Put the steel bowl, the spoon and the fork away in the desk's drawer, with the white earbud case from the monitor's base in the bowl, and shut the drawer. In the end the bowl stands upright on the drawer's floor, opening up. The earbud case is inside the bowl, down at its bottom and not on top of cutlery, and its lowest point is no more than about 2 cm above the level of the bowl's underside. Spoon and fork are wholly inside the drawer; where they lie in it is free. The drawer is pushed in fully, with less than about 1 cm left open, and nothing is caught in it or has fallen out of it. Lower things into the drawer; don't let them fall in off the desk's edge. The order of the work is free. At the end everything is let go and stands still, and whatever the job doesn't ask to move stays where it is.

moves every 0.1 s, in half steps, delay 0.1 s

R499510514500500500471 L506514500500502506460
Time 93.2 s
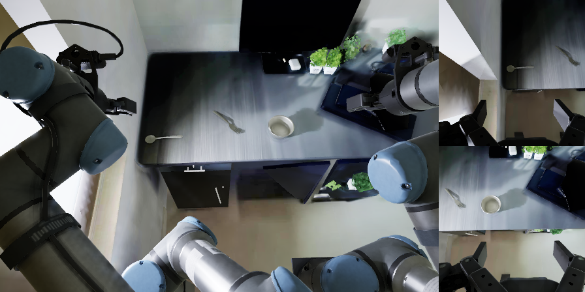C560 R596639357500589546600499503088 L440640353499589546600499503088

R499518531500500500471 L510530502498504510460
R500544571499498499472 L523568504496508523460
R499562599496496498487 L531596504495512532464
R500582626496496498500 L542630504494516544480
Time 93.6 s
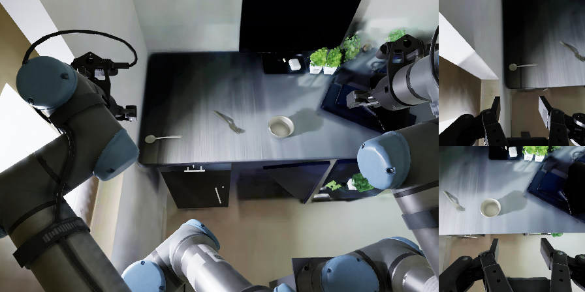C560 R596644365500589545600498504058 L442648354493589544600508500050

R498584633496496498500 L546640506495518548487
R499586637 L549648506495518551500
R498586639496496498500 L549648506495518551500
R498586639496496498500 L549650506492518551500
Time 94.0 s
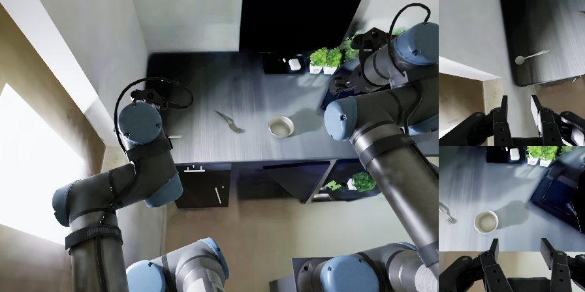C560 R596660389500590543600498506059 L451674355470585544592538489034

R498584639496496498500 L551650508492520551500
R499584637496496498500 L551650508492520551500
R499586637 L549650506492518551500
R498586639496496498500 L549648506492518551500
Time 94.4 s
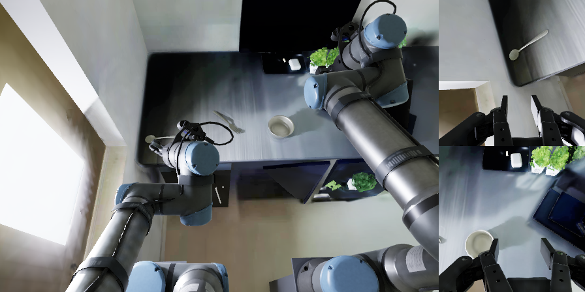C560 R595675414499591541600497508059 L460701357450574545573564476034

R498586639496496498500 L549646506492518551500
R499586640496496498500 L549646506494518549500
R501588639496496498500 L549646506494518549500
R499588637 L549648506494518549500
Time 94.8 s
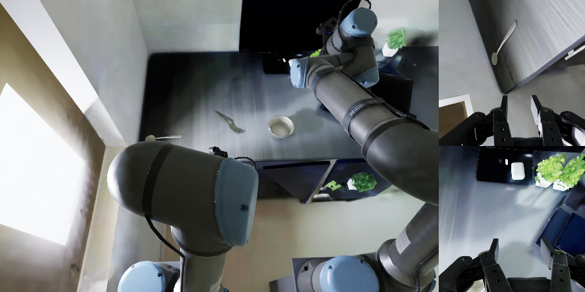C560 R595691440499592539599496511059 L469728358434557549546582466034

R499586637496496498500 L552648506492520551500
R499586637496496498500 L546636506493518548500
R499586637496494498500 L544624506494516544500
R499586632 L528588504496510531500
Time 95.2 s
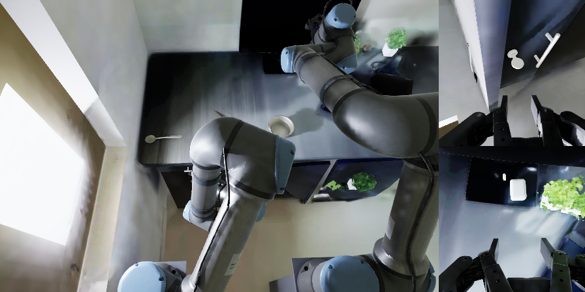C560 R595706466499593536599495513059 L478754359425537556514590459034

R500582623496496498500 L521560502498508521500
R501560589 L508524500500504508500
R501542559 L504512499
R501518524
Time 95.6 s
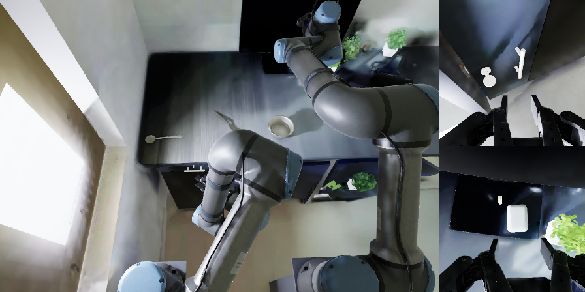C560 R594719486499594535599495515059 L481764360424528559501591458034

R500510511
hold
hold
R500514506 L494508514500500500489
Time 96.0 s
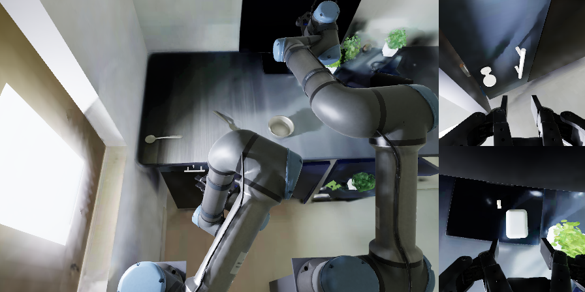C560 R594721488499594535599495515059 L481764360424528559501591458034

R500526511 L489516526500498500489
R499552525500498500500 L480532549500498500490
R499568534 L475540561
R500570533 L479536557
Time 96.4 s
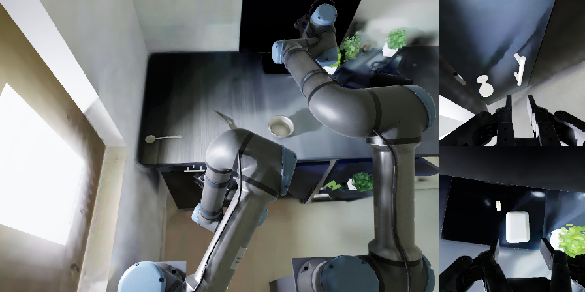C560 R594727491499594534599495516059 L479768365424528558501591458023

R500558527 L488526543
R501540516 L498514527
R501532513 L496512523
R501518507 L498506513500500500490
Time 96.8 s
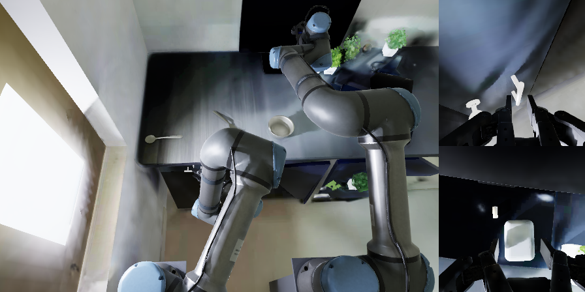C560 R594736495499594534599495516059 L477772373424528558501591458023

R500512506 L498504507500500500490
R501506501500498500460 L499500501500500500487
R501504501500498500460 L500500500
R501502501500498500460 L499500499500500500487
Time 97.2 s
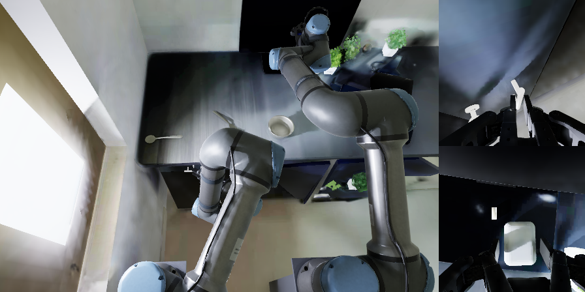C560 R594738496499594534598495517051 L477773374424528558501591458011

R500502500500500500460 L500500497500500500490
R500502500500500500460 L500500497500500500491
R500502500500500500460 L500502500499500501493
L500502500499500501493
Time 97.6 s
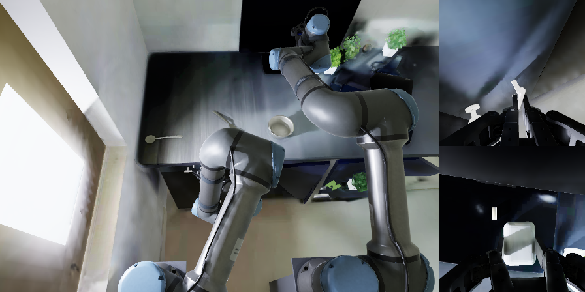C560 R594738496499594534598495517044 L477773374424528558501591458008

L500502500497500500493
hold
R500490494 L501500483
R500476492 L501500466
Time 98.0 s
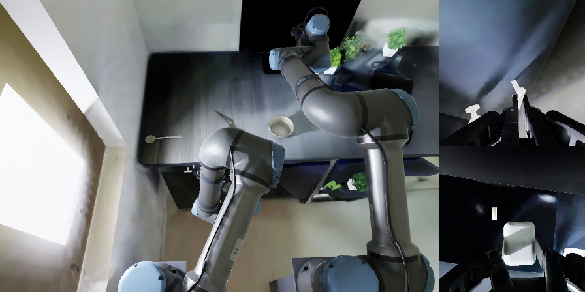C560 R594738496499594534598495517044 L477773374424528558501590457008

R501446480 L503500432
R499418476 L502500414
R499424476 L502500400
R499444484 L504500401
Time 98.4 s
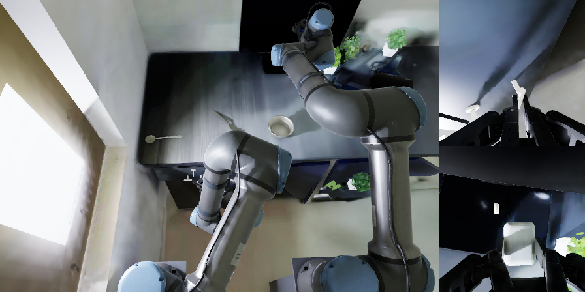C560 R594730492499594534598495517044 L477773362424529558502590457008

R499472493 L504500398
R497482497 L505500400
R497492500 L504498401
R497492500 L504498401
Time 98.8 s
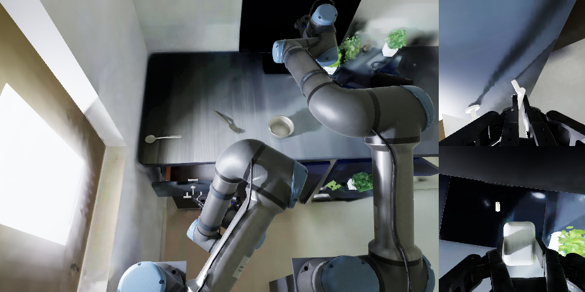C560 R595726491499594534598495517044 L478773343424529558501590457008

R497492500 L504498401
R499494501 L505498400
R499496501 L505498403
L505498403
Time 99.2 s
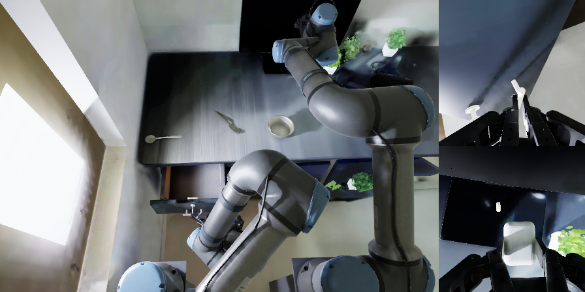C560 R594725491499594534598495517044 L478773324424529558501590457008

L504498422
L505498441
L504498472
L503498489
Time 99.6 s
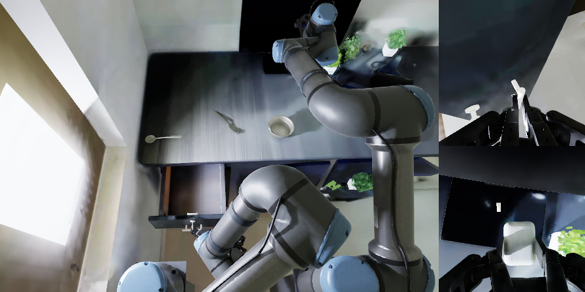C560 R594725491499594534598495517044 L478773311424529558501590457008

L503498503
L503498503
L503498503
L503498503
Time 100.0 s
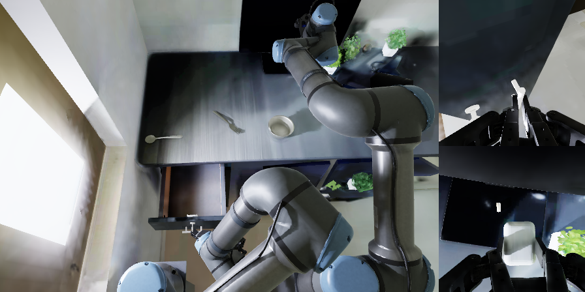C560 R594725491499594534598495517044 L478773310424529558501590457008

L503498503
L503498503
R495492486 L504498502503500500519
R491484470 L504498502503500500519
R479476427 L513494488501502499519
R468472396 L522490474501502499508
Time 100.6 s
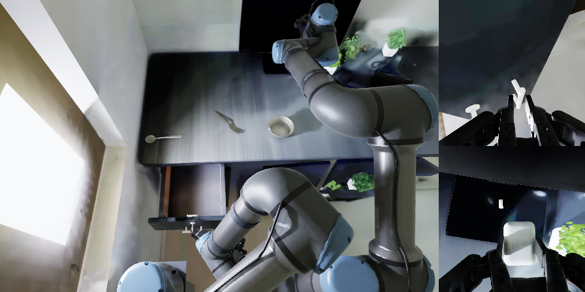C560 R593723487499594534598495517044 L479773310423528558501590457022

R457478363497500500490 L530470464
R453488355 L531452469
R452498348496500501490 L526408487500498497500
R453498350 L518378502
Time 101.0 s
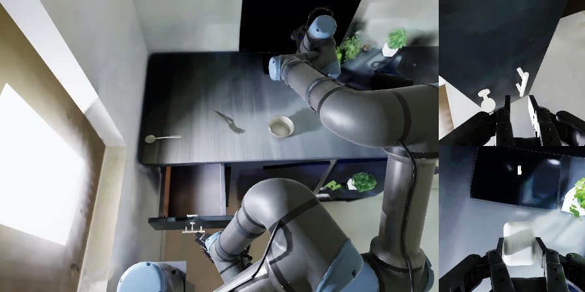C560 R585719463499594533598495517044 L483766304424528558501591458026

R455500348497500500490 L512350519502496490540
R453502347497500500490 L509346524502494485540
R453502347496500501490 L504344534504490475540
R452500348 L501346540504488469540
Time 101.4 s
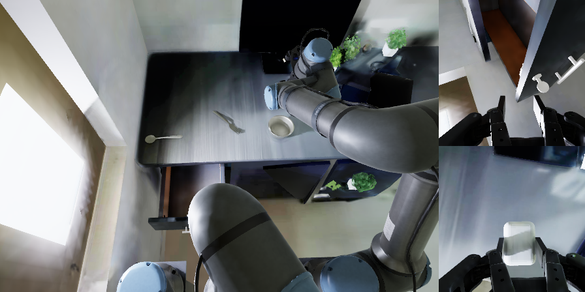C560 R577719435498595532598496517044 L486740308425533556509590458047

R454502357497500500490 L497350549504484461534
R457500365497500500490 L495352554505482455522
R470502403 L495354556505480452509
R481502433 L495354556506480451500
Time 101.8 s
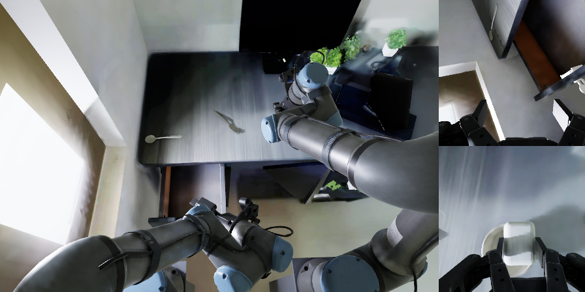C560 R569719409498595530598497517044 L486712317430551550535586463087

R493502471 L496352558506480451500
R496502487 L495352556506480451500
L496352558506480451500
L495352556505480449500
